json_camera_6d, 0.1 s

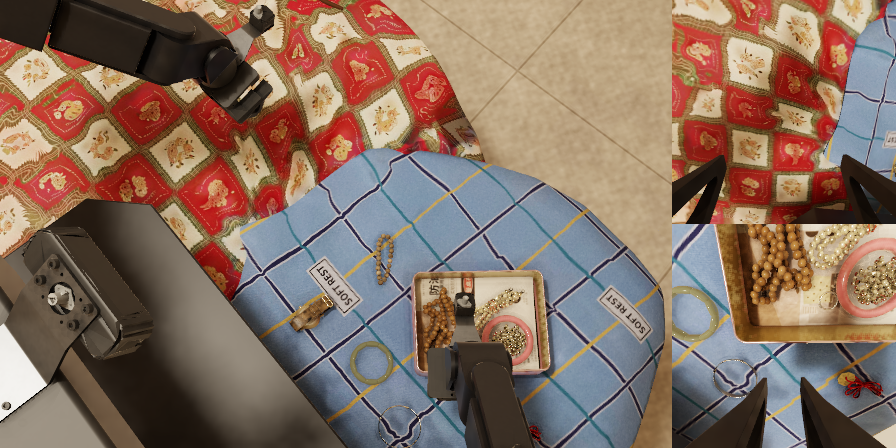R 170 221 1179, -3 28 96, 100 2 3, 26. L -148 -193 1202, 14 18 97, 73 65 -23, 89. Camera 1285, 0 -32 -95
{"right": {"position": [0.170, 0.221, 1.179], "rotation": [0.010, -0.960, 0.280, 1.000, 0.018, 0.026], "gripper": 0.026}, "left": {"position": [-0.148, -0.193, 1.202], "rotation": [0.674, -0.738, 0.043, 0.725, 0.650, -0.227], "gripper": 0.089}}

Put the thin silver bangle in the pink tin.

{"right": {"position": [0.131, 0.274, 1.195], "rotation": [-0.140, -0.936, 0.321, 0.988, -0.111, 0.107], "gripper": 0.026}, "left": {"position": [-0.148, -0.193, 1.202], "rotation": [0.674, -0.737, 0.043, 0.725, 0.650, -0.228], "gripper": 0.090}}
